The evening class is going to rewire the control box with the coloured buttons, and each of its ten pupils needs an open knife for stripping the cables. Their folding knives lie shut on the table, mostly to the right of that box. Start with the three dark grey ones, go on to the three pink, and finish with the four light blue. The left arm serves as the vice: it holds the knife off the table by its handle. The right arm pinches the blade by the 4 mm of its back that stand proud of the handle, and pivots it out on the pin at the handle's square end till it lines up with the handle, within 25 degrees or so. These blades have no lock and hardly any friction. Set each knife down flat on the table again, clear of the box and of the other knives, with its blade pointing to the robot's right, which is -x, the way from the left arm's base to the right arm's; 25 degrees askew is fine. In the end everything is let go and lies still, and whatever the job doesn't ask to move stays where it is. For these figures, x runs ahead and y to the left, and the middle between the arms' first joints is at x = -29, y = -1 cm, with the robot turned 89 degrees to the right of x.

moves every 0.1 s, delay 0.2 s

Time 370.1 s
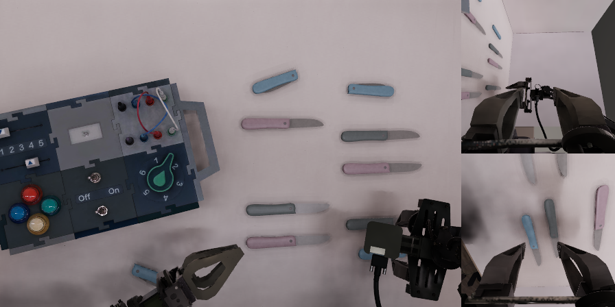C582 R596698233499600499521502598058 L521664232584499554498400500044

R500490548501514499500
R500491549501514500500
R499492550502515500500
R499492549503515499500
R499493550503515499500
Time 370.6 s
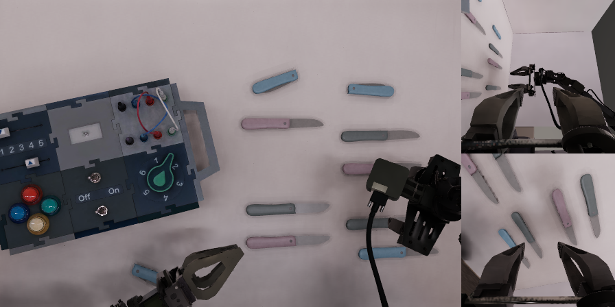C582 R595695250498600498544503590059 L521664232584499554499400500044

R498494551502515499500
R499494550502514499500
R498494550503514499500
R498494552503515499500
R498494551503515499500
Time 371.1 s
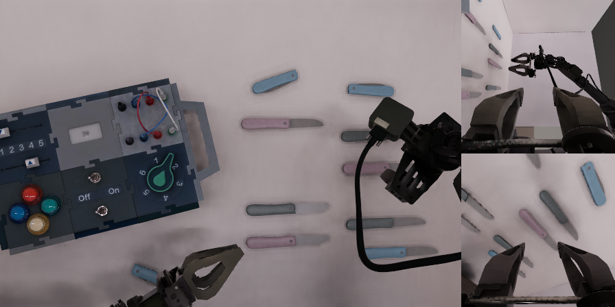C582 R595695268498600498565503576059 L521664232584499554499400500044

R497495551503514499500
R498495552504515499500
R497496551504514499500
R497497551504517499500
R497498552504519499500
